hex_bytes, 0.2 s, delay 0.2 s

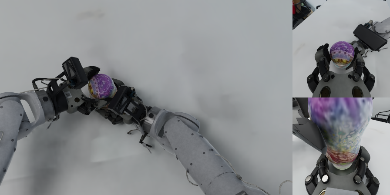R -123 971 291, -87 13 48, 48 2 88, 83. L -107 894 291, 83 35 43, 46 0 -89, 73. Camera 1005, 0 96 28, 100 0 0

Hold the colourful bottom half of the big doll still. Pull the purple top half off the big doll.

7ED80C7F47F67F2805A669507FA7937FA828808BC4
